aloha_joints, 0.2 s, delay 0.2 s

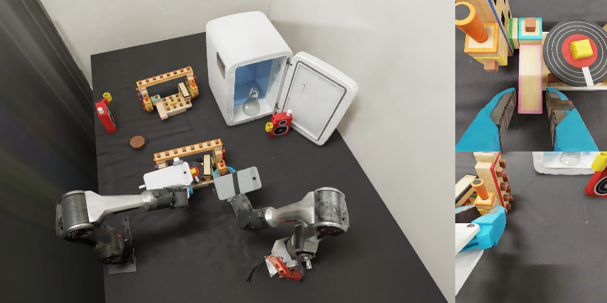R joints 61 85 -29 89 -52 92, 284 -54 69, 84 21 -50, 25 -97 1, 30. L joints 5 88 -51 35 59 34, 216 109 41, 48 12 -87, 24 -97 0, 40. Camera -191 -45 1030, 51 -3 -86, -3 -100 1
[0.081, 1.539, -0.886, 0.610, 1.027, 0.587, 0.30, 1.073, 1.479, -0.499, 1.557, -0.903, 1.611, 0.22]

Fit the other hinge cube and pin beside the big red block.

[0.081, 1.540, -0.886, 0.610, 1.028, 0.585, 0.00, 1.072, 1.479, -0.500, 1.557, -0.903, 1.611, 0.00]
